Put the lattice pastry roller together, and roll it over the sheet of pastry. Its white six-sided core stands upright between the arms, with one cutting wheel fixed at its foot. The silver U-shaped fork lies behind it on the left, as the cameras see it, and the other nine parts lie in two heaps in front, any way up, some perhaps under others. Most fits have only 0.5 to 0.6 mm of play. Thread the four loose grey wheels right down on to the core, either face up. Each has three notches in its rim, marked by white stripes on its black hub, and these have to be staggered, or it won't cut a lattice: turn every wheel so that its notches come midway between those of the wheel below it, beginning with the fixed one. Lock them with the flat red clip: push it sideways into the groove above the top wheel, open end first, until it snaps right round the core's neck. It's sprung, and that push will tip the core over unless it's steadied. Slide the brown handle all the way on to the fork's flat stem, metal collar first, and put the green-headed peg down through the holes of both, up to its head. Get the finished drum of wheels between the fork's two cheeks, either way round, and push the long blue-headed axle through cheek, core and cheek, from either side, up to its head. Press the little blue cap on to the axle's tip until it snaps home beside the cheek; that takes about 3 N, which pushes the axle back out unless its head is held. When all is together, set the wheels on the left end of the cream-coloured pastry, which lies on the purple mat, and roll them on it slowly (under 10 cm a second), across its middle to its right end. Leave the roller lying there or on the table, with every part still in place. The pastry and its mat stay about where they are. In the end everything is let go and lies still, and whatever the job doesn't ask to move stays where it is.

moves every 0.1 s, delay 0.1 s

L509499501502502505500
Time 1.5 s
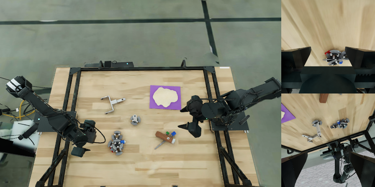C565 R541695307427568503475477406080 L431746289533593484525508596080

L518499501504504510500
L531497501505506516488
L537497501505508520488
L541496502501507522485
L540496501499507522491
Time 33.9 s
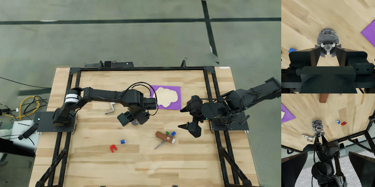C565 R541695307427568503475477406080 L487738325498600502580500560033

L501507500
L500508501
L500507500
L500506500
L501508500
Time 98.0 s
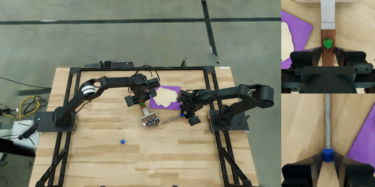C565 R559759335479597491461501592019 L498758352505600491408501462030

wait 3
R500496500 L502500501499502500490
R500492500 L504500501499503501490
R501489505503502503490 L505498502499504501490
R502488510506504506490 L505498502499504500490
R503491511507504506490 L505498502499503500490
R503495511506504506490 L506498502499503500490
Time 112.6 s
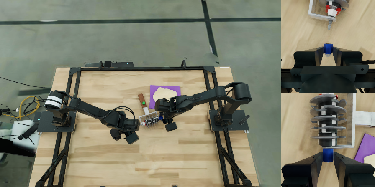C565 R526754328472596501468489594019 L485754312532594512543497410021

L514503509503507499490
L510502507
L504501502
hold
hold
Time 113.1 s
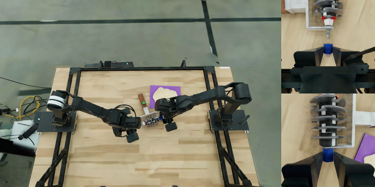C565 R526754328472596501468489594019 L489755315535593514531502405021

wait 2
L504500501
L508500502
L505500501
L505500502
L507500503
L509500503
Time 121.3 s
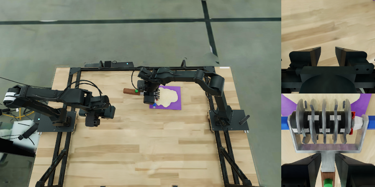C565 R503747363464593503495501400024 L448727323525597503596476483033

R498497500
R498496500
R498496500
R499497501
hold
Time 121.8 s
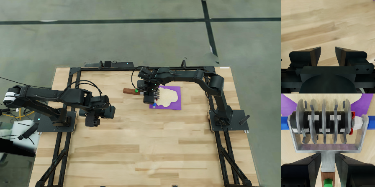C565 R502747363464593503495501400024 L448727323525597503596476483033

hold
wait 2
R500504500
R500508500500500499490
R500511499
R500510500500500498490
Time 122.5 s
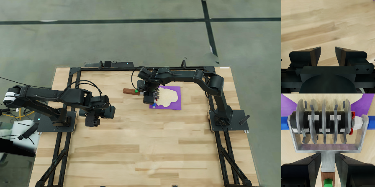C565 R502748363464593503495501400024 L448727323525597503596476483033

R500506500
R501503500
R502504499
R501504500
R502504500
R502503500
R502503499
hold
R501502500
R504502500
R508501500
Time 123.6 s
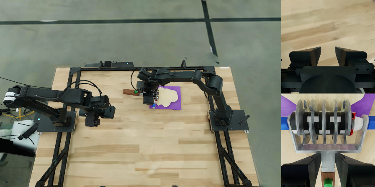C565 R502749363464593503495501400024 L448727323525597503596476483033

R512502499
R514503499
R514502499
R515503499
R515502499
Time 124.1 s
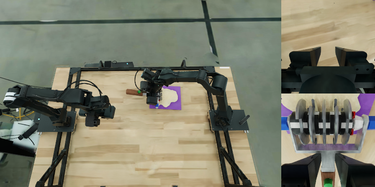C565 R507749363464593503495502400024 L448727323525597503596476483033

R515503498
R514503499
R514502499
R515503498
R515503499
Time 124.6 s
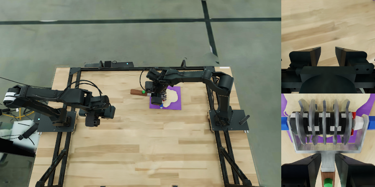C565 R514749363464593503495502400024 L448727323525597503596476483033

R515502499
R515503498
R515503499
R515503499
R515503498
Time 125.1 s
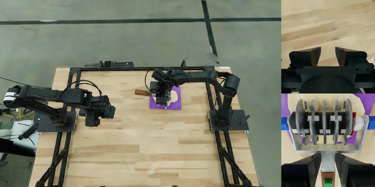C565 R521749362464593503495502400024 L448727323525597503596476483033

R515503498
R515502498
R515503498
R515503498
R515503498
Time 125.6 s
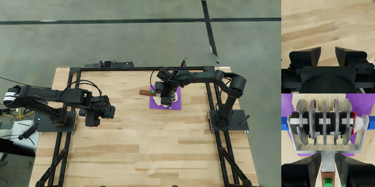C565 R528749362464593503495502400024 L448727323525597503596476483033

R516503498
R515503498
R515502498
R515502498
R515503498499500498490
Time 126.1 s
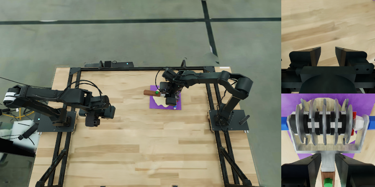C565 R534749362464593503495502400024 L448727323525597503596476483033

R515503498
R510506498499500492490
R504510499499500486490
R501511499499500482490
R502511499498501482490
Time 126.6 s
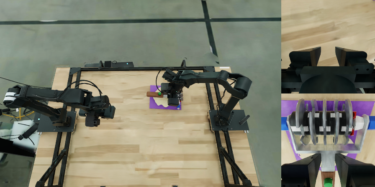C565 R539752362477597503496502400024 L448727323525597503596476483033

R502509499498501486490
R501506499499500489490
R500504499499500494490
hold
hold
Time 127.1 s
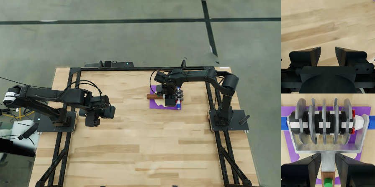C565 R540754362496600501496501400024 L448727323525597503596476483033

hold
R500501499500500500514
R500501499500500500514
R500491499500500500512
R500479500
R508468500
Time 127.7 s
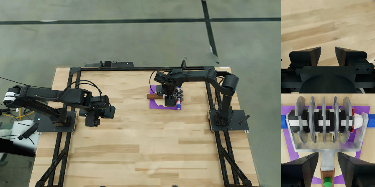C565 R540753361496600501496501400036 L448727323525597503596476483033

R516463499
R533468497
R547476496
R556491495
R556499495
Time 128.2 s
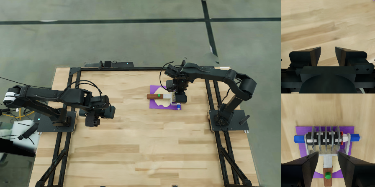C565 R555739360496600501495501400036 L448727323525597503596476483033

R546506496
R535507497500500499500
R517504499
R506500500
hold
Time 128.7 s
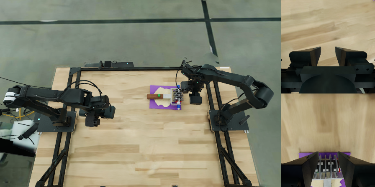C565 R573740359497600500495500400036 L448727323525597503596476483033

hold
hold
hold
hold
hold
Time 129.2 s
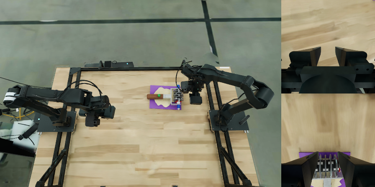C565 R572740359496600501495500400036 L448727323525597503596476483033

hold
hold
hold
hold
hold
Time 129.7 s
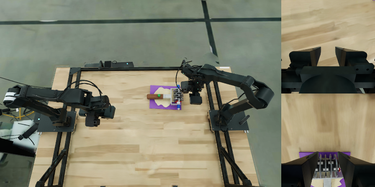C565 R572740359496600501495501400036 L448727323525597503596476483033

hold
hold
hold
hold
hold
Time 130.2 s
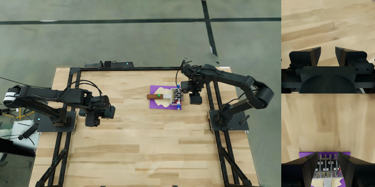C565 R572740359496600501495501400036 L448727323525597503596476483033

done
